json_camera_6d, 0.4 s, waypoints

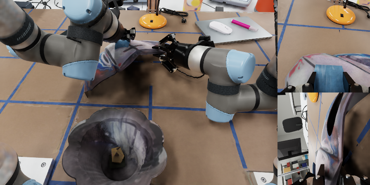R 63 -151 678, -61 -28 74, 14 88 45, 22. L -59 -197 694, 20 -5 98, 98 -2 -20, 44. Camera 481, -1 -68 -73
{"right": {"position": [0.063, -0.151, 0.678], "rotation": [0.779, -0.379, 0.500, 0.137, 0.880, 0.454], "gripper": 0.022}, "left": {"position": [-0.059, -0.197, 0.694], "rotation": [-0.029, -0.999, -0.043, 0.979, -0.020, -0.203], "gripper": 0.044}}

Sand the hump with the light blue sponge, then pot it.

{"right": {"position": [0.064, -0.149, 0.679], "rotation": [0.780, -0.375, 0.501, 0.138, 0.884, 0.446], "gripper": 0.000}, "left": {"position": [-0.045, -0.206, 0.700], "rotation": [0.034, -0.999, 0.037, 0.993, 0.030, -0.116], "gripper": 0.005}}
